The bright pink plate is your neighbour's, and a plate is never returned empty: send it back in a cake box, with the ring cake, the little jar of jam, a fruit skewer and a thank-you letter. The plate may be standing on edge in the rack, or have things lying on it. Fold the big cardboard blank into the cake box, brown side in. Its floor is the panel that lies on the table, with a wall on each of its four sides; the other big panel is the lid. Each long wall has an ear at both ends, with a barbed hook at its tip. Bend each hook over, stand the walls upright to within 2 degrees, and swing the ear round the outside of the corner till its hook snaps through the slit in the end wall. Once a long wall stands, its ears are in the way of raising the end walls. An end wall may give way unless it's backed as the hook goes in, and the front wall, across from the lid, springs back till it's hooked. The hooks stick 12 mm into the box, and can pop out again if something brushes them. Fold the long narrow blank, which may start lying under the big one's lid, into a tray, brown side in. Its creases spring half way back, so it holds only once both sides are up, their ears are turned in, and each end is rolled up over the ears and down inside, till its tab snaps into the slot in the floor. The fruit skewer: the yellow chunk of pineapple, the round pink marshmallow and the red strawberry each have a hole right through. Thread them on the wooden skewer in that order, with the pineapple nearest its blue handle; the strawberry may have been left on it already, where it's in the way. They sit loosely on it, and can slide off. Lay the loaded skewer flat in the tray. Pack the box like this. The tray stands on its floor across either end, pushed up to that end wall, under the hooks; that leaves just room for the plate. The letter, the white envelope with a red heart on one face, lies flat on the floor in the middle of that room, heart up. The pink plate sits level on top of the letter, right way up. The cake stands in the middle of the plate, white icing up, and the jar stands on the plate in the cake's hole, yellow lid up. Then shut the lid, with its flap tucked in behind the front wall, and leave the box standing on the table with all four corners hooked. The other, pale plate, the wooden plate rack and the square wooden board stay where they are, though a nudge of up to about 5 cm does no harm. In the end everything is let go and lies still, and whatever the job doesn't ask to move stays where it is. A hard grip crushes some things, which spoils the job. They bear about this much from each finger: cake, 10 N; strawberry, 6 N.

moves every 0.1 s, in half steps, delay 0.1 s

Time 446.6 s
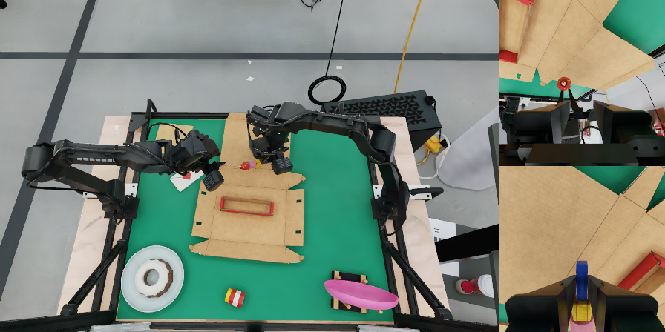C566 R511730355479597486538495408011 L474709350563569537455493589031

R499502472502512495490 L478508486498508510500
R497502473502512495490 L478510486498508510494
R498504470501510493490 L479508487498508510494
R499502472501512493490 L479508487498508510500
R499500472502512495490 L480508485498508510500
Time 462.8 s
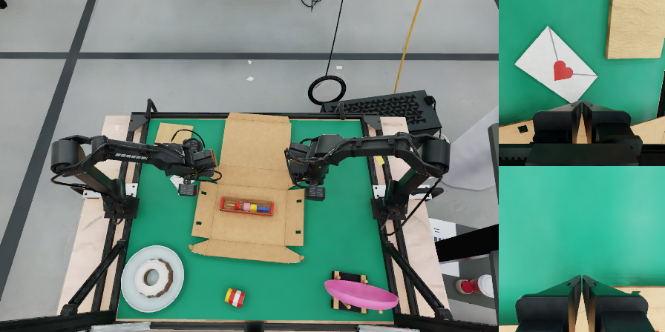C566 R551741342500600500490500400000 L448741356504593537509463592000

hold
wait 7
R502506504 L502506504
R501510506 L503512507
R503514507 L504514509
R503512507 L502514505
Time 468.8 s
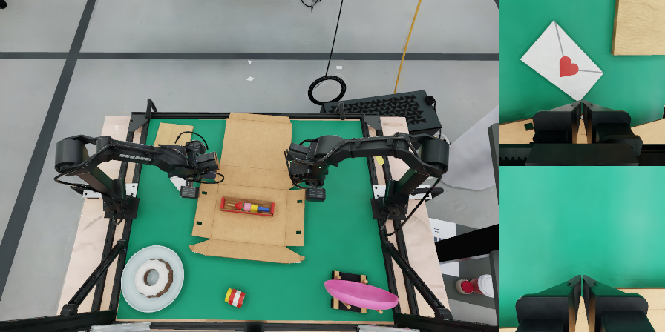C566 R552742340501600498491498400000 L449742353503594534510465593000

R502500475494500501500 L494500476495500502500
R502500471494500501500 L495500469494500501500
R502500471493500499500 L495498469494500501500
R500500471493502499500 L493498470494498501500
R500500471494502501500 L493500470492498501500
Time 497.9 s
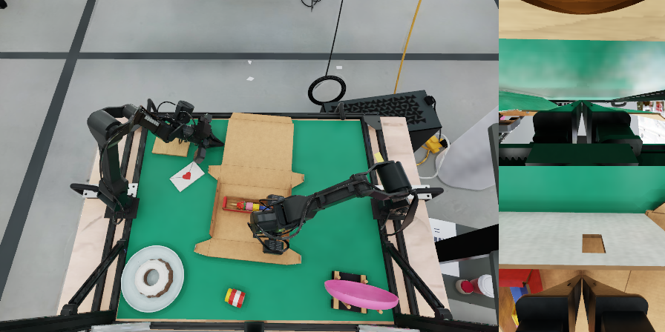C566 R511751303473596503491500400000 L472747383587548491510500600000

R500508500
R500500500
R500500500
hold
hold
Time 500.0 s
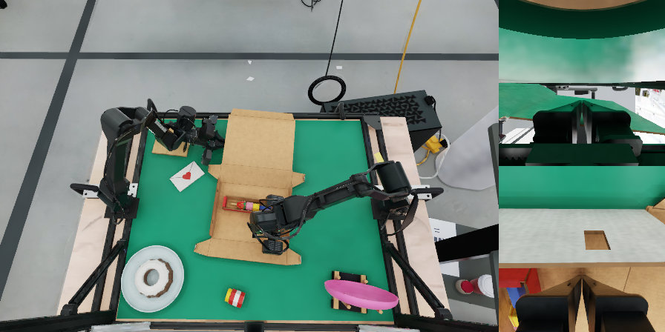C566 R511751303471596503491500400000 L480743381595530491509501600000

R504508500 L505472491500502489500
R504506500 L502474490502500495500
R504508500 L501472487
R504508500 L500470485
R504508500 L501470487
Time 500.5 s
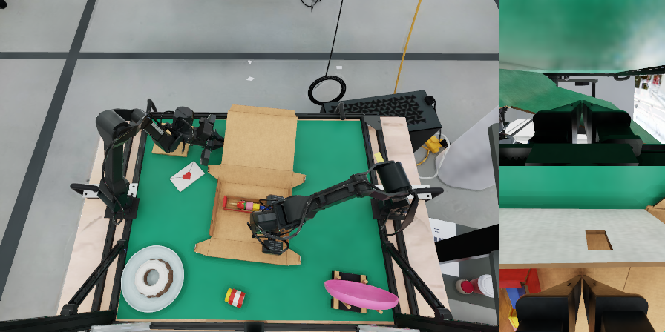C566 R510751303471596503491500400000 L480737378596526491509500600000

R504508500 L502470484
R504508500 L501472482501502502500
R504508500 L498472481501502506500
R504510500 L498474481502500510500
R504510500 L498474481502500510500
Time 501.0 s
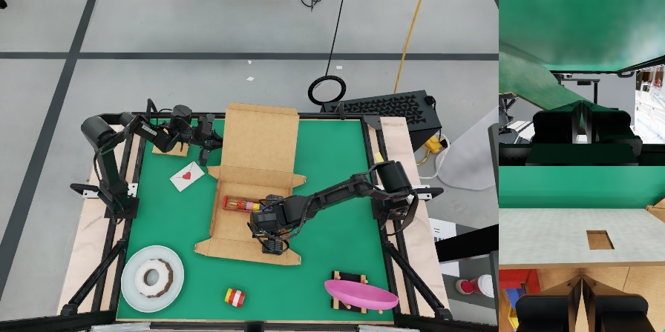C566 R510751303471596503491500400000 L479731374595530491509501600000

R504508500 L498474481502500510500
R504508500 L497474479502502510500
R504508500 L497476479503502512500
R504510500 L497476477503502512500
R504510500 L498476477500500511500
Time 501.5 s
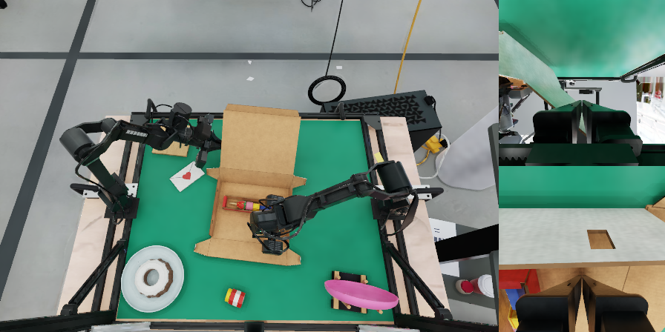C566 R510750303471596503491500400000 L478726369591541491509501600000

R504508500 L498476477500500511500
R507510501 L499480474501500508500
R504510500 L499480474
R504510500 L499480472503502501500
R504510500 L499480472501502502500
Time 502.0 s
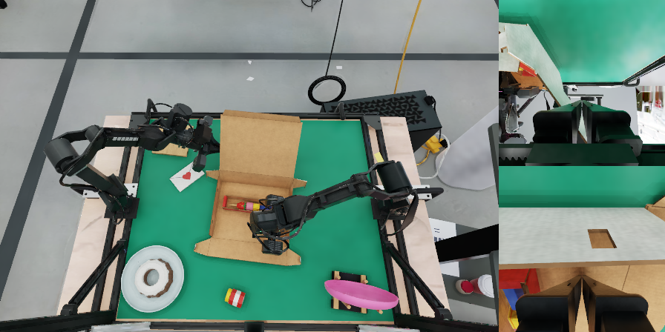C566 R510750303471596503491500400000 L477721363588547492509501600000

R504510500 L499482472
R504510500 L501500478
R507510501 L501514482
R507510501 L502520484
R504508500 L502520484
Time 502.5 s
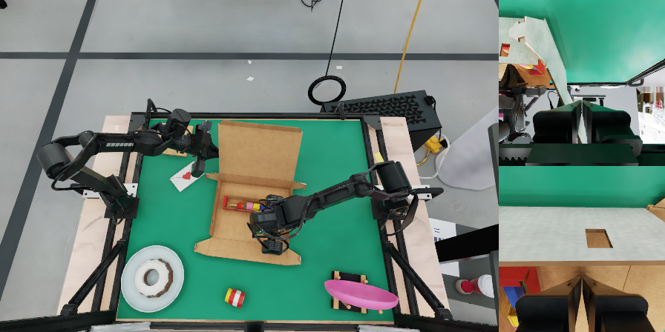C566 R510751302471596503491500400000 L477722358588547492509500600000

R504508500 L500514491
R503504501 L500512491
R503506503 L500514489
R503506503 L499518487
R503504501 L500516491
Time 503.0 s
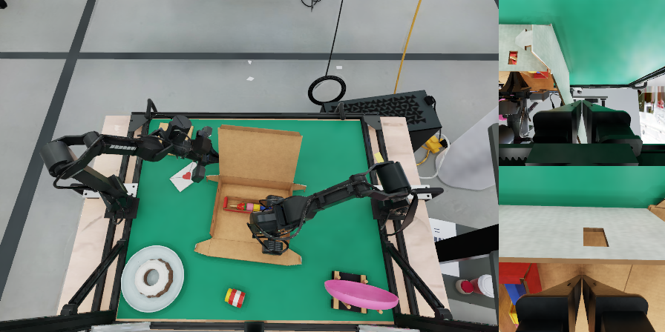C566 R510751302471596503491500400000 L476726356588547491510500600000

R504506500 L500514491
R503504501 L500512491
R503506503 L501508493
R504506500 L500508496
R504506500 L500510496
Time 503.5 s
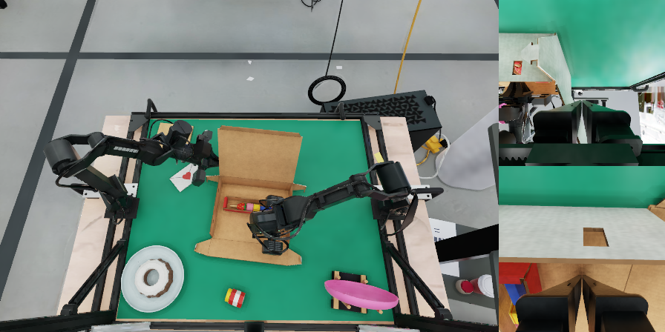C566 R510751302471596503491500400000 L476729354588547492510500600000

R503504503 L499508494
R503506503 L500508496
R504506500 L502508495
R503504501 L502506495
R503506503 L500506496
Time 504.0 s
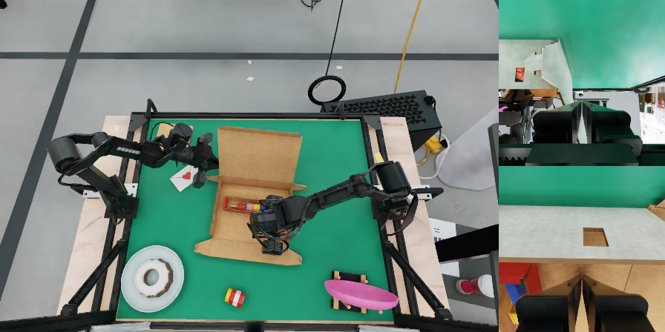C566 R510751302471596503491500400000 L476732353588547492509500600000

R504506500 L499506494
R504506500 L499508494
R503506503 L502506495
R503506503 L502506495
R503504501 L500506496
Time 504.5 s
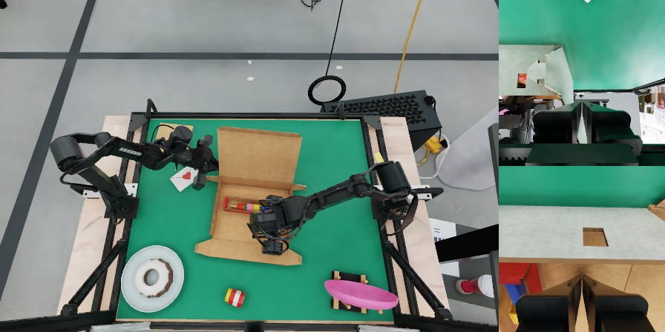C566 R510751302471596502491500400000 L476734352588547492509500600000

R503504501 L500506496
R504506500 L500502496
R504506500
R503504503
R503504503
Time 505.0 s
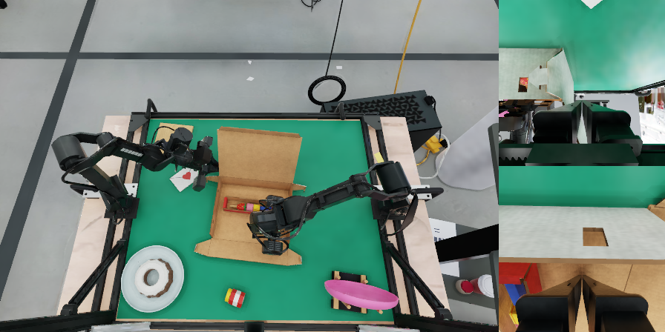C566 R510751302471596502491500400000 L476735352588547492509500600000

R504506500
R504506500
R503506503
R503506503
R504506500
R503504501
R503506503
R503506503 L500500496
R504506500 L499500494
R503504503 L499502492
R503506503 L500500491
R503506503 L500500491
R503506503 L500498491
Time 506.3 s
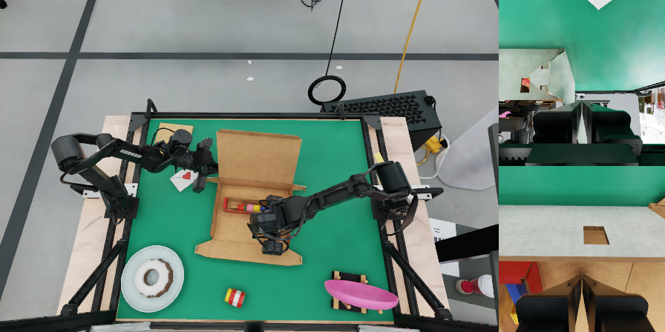C566 R511751302471596502491500400000 L476735350588547492509500600000

R503506503 L500498489
R503506503 L500498491
R503506503 L500498491
R503506503 L500500500
R503506503 L500500500
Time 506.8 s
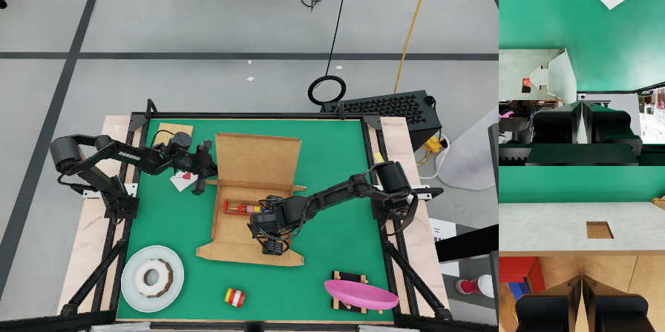C566 R511751302471596502491500400000 L476735348588547492509500600000

R503506503
R503506503
R503506503
R503506503 L488498503
R503506503 L477498508503502501500
R503506503 L471498509
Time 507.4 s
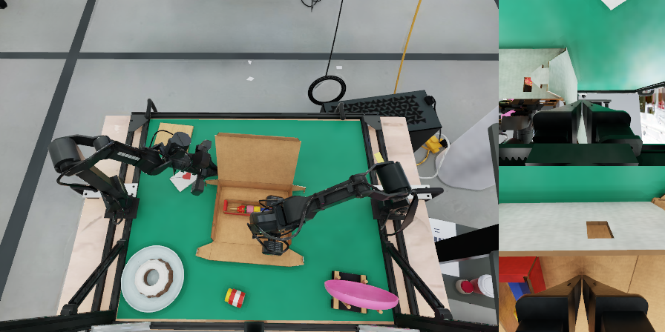C566 R511751302471596502491500400000 L474734348588547491511500599000

R503506503 L470500511
R503504503 L471500509
R503506503 L469500509501500502500
R503506503 L477500508
R503506503 L480498504510512509500
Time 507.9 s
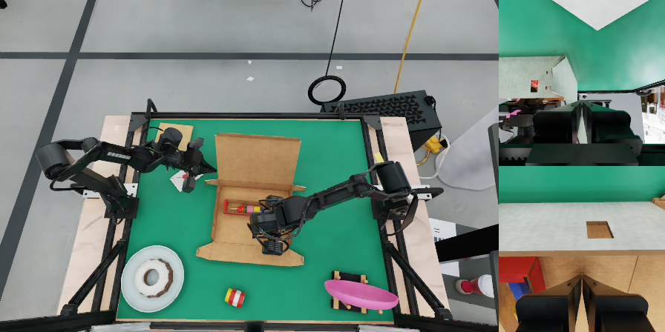C566 R511751302471596502491500400000 L467734350587548490512499599000

R503506503 L477500503521524513500
R503504503 L474498505526528515500
R503506503 L476498504524528515500
R503506503 L476496504524528515500
R503504503 L475498502524528514500
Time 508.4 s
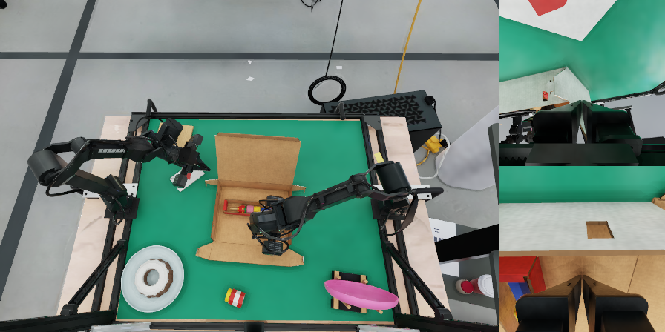C566 R511751302471596502491500400000 L461733350577561481536484592000

R503506503 L484498503515516509500
R503506503 L486498502512514508500
R503506503 L484498503515516509500
R503506503 L484498503517518510500
R503506503 L486500502516516511500
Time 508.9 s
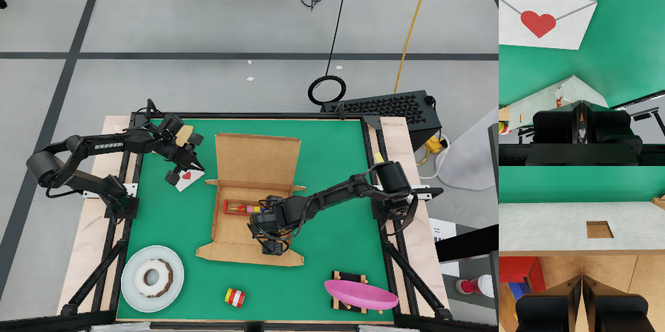C566 R511751302471596502491500400000 L457732351569569477552475582000

R503504503 L486498502515514509500
R503504503 L486500502512514508500
R503506503 L487498501511512506500
R503506503 L489500500510510507500
R503506503 L490500498510510507500
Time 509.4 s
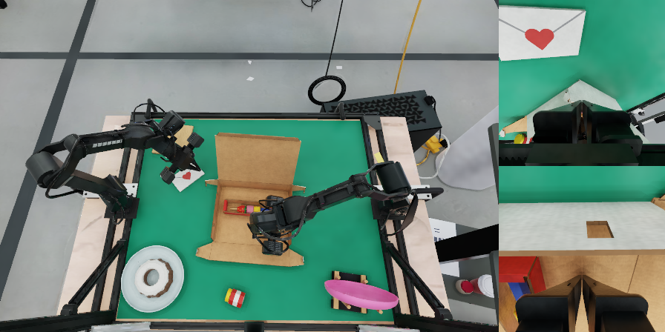C566 R511751302472596502491500400000 L454732350562575477563471572000

R503506503 L491498500511510506500
R503504503 L491498500510510507500
R503504503 L490498498510510507500
R503506503 L493498499507508506500
R503506503 L493500499507506506514
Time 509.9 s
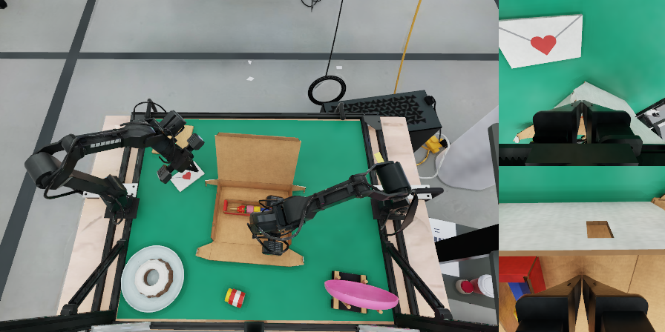C566 R511751302472596502491500400000 L452731349556580477571469563000

R503506503 L495498498509508505508
R503504503 L494500496511510506505
R503504503 L494498496511512506500
R503504503 L491498495510510507500
R503506503 L495498498506506504500
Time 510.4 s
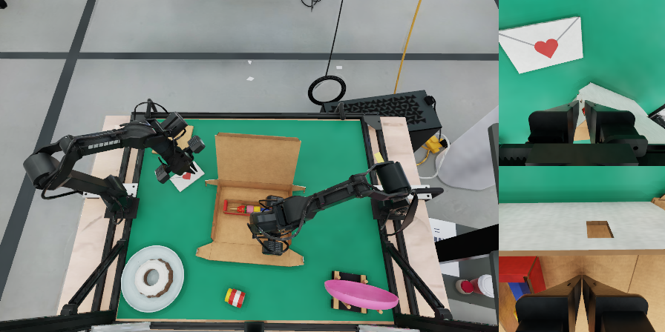C566 R511751302472596502491500400000 L451731348550584479577468554007

R503506503
R503506503
R503504503
R503506503
R503506503
R503504503
R503504503
R503506503
R503506503
R503506503 L496498491510512507507
R503506503 L494496481519524513507
R503504503 L495494478524530515511
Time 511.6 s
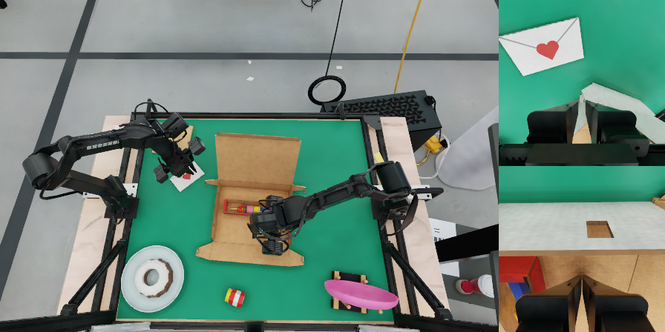C566 R511751302472596502491500400000 L450730346544588481584468545012

R503504503 L497494479524528515508
R503506503 L502494479524528514511
R503506503 L505496478524528515507
R503504503 L512498482524528515511
R503506503 L515498485524530515508
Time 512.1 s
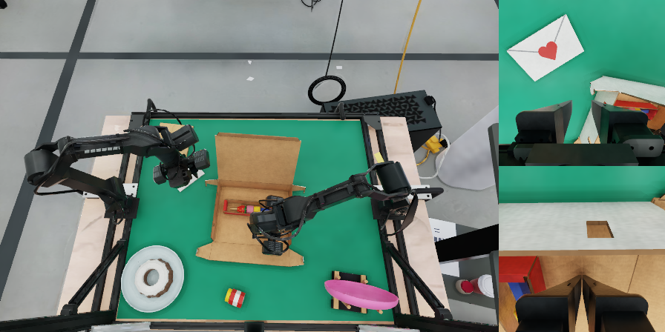C566 R511751302472596502491500400000 L451729341528596492595473516029

R503506503 L519500489524528515511
R503504503 L519502494524530515508
R503504503 L522502499524528515511
R503506503 L522502501524528515508
R503506503 L522504501524528515511
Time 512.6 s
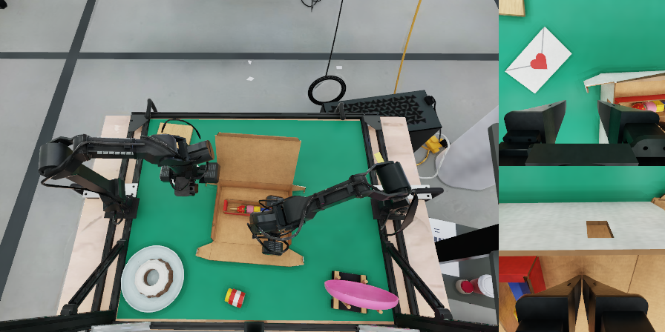C566 R511751302472596502491500400000 L456729340515599507598486486046

R503506503 L522504501524530515507
R503506503 L523504503524530515511
R503506503 L523502503524528515508
R503504503 L523504503524528515511
R503504503 L521504504524530515507
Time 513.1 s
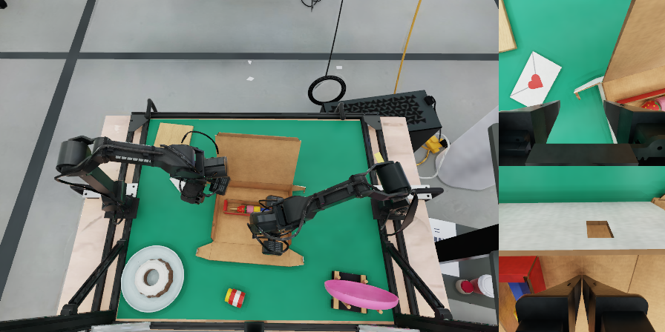C566 R511751302472596502491500400000 L462730340506597524592504461062

R503506503 L523504503524530515511
R503506503 L521504504524530515508
R503506503 L523510503517520510507
R503506503 L524514505511512506500
R503504503 L521514504507508506500
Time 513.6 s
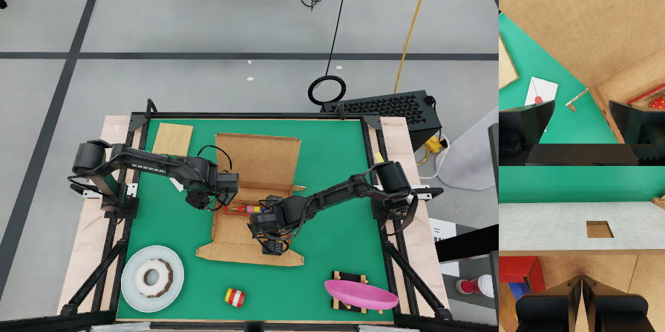C566 R511751302472596502491500400000 L468732340503592539581521445075

R503504503 L512518503503504503500
R503506503 L504522505
R503506503 L501524506
R503506503 L501522506
R503506503 L501518506
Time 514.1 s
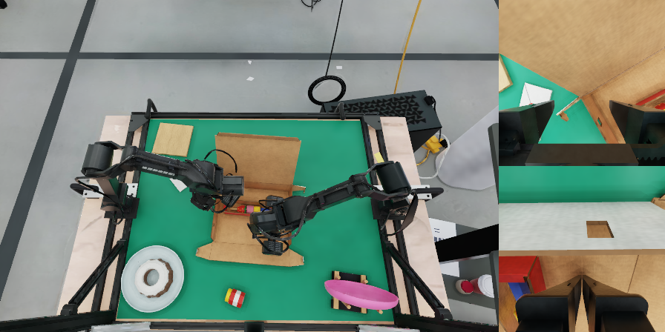C566 R511751302472596502491500400000 L469736341503591540579522443075

R503504503 L502516504
R503506503 L501510502
R503504503 L500512500
R503504503 L500512500
R503506503 L498514501
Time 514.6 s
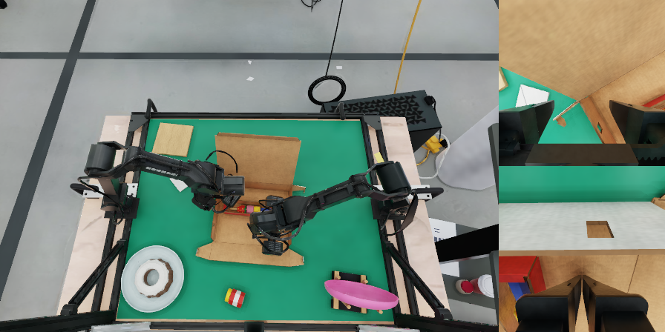C566 R511751302472596502491500400000 L470739342503591540579522444075

R503506503 L498510501
R503504503 L498506496500490496495
R503504503 L499502492499482492495
R503506503 L498502495499486494500
R503506503 L498500496499484494493
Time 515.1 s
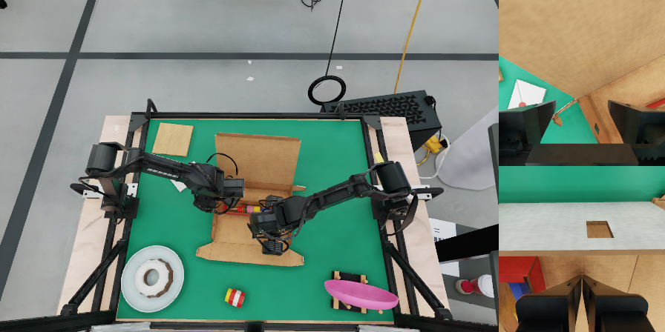C566 R511751302472596502491500400000 L470741341503591541585519450071

R503506503 L497502493499478492493
R503506503 L499500494499480492500
R503504503 L500500496499484494490
R503504503 L499500494499482492490
R503506503 L499502494500476489486
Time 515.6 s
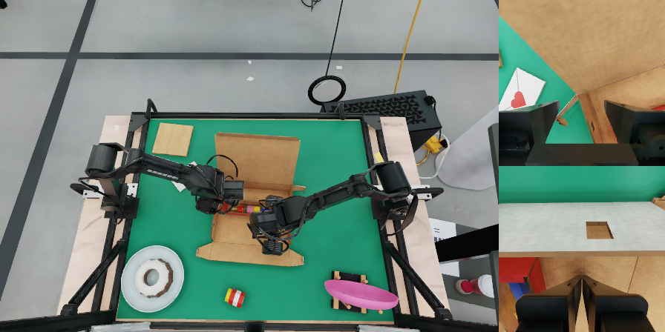C566 R511751302471596502491500400000 L469740340503591541592513464056

R503506503 L499502494500474489491
R503506503 L500502496498476490486
R503506503 L502500495499480492491
R503506503 L502502495499478492487
R503504503 L502502495500476489491
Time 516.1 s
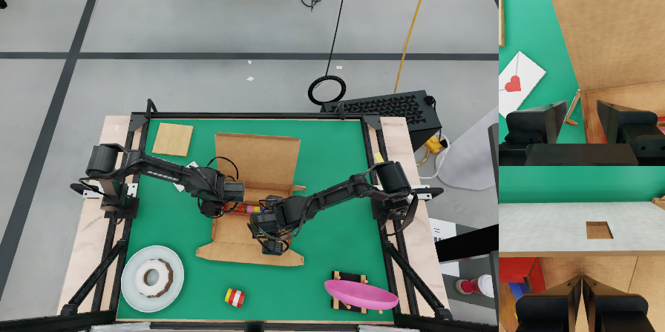C566 R511751302472596502491500400000 L470740339503591541598505483037

R503504503 L501502497499482492487
R503506503 L500500500498492496491
R503506503 L500500500499496498488
R503506503 L500502500499496498492
R503506503 L500500500499498498490
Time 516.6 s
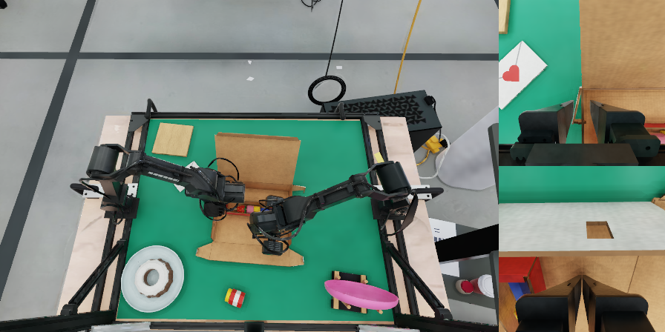C566 R511751302472596502491500400000 L470741338503591540600501492018

R503504503 L500500500500498500494
R503504503 L502500499500500500493
R503506503
R503506503 L500504500500500500491
R503506503 L500504500500498500494
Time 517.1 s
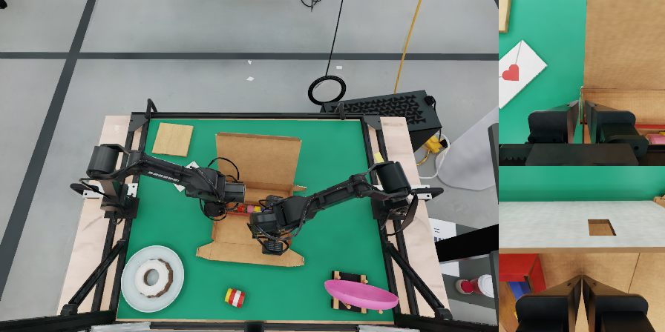C566 R511751302472596502491500400000 L470741338503591540600500493005

R503506503 L497504499
R503506503
R503506503
R503506503
R503504503
R503504503
R503506503
R503506503
R503506503
R503506503
R503504503
R503506503
R505460502
R506410504
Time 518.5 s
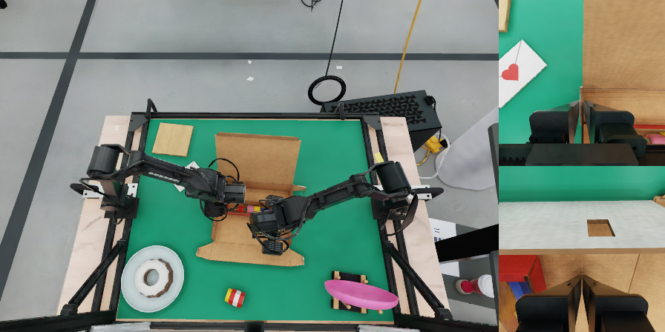C566 R511750302472596503491500400000 L470741338503591541600500493005

R505404502504490498514
R503422501505482496506
R503454501507472490506
R503466501509466490500
R504476505509462490508
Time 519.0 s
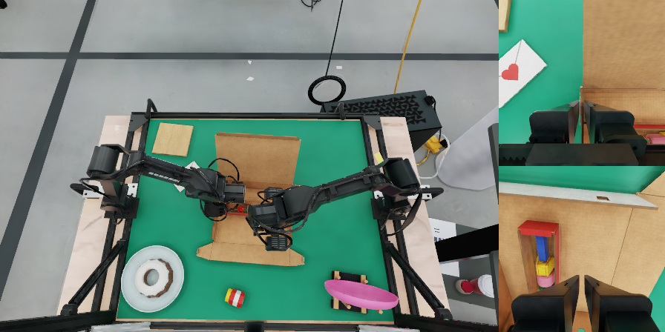C566 R512733303477597503507505400006 L470741338503591541600500493005

R508478508510462489507
R504486505506476493500
R503494501501492497500
hold
hold
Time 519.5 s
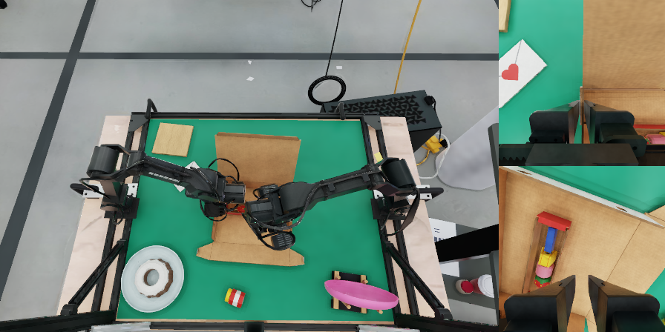C566 R512730304482598503525508403013 L470741338503591541600500493005

hold
R505496506504484494505
R511490515509470490505
R513490520510462489509
R515496519510462489506
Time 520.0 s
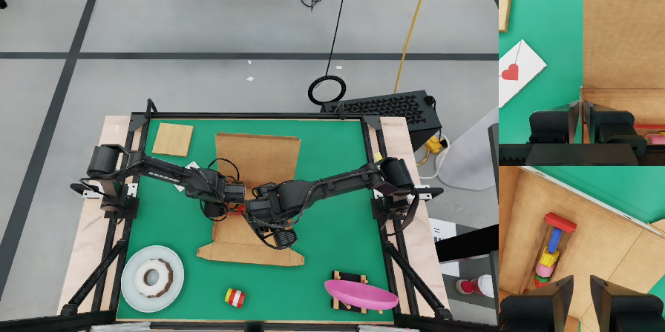C566 R514729306487599504541509409019 L470741338503591541600500493005

R515500519510462489509
R513500520510462487506
R513500520510464487509
R516500521510464489506
R516502521510462489509
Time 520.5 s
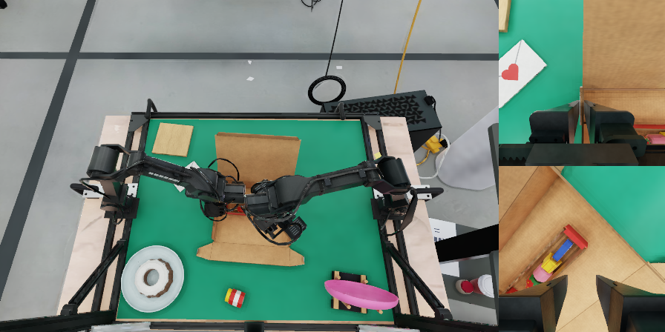C566 R518729311495600508568509427033 L470741338503591541600500493005

R514504522510462487506
R514502522510462487508
R514500522510462489506
R515502519510462489509
R516502521510462489506
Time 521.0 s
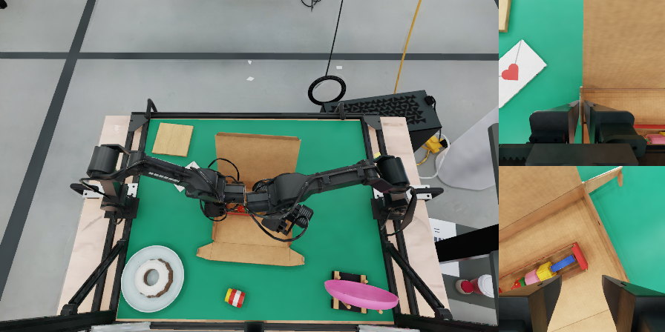C566 R522729316501599515589506455045 L470741338503591541600500493005

R516502521510464487508
R515502519510464487506
R515500519508462488509
R516502521510462487506
R514502522510462489509
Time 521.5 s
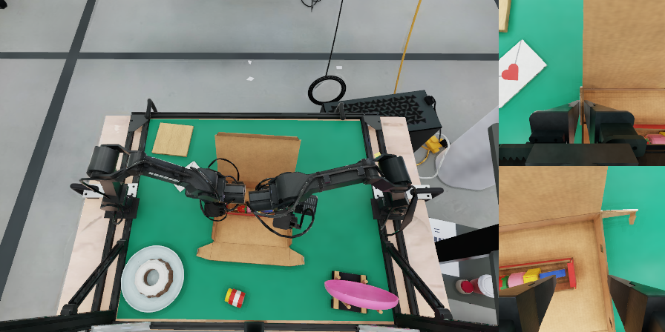C566 R526730322505597523599498486058 L470741338503591541600500493005

R514502522510462489506
R516502521510462489509
R514502522510462489506
R514502522510464487508
R514500522510464487506
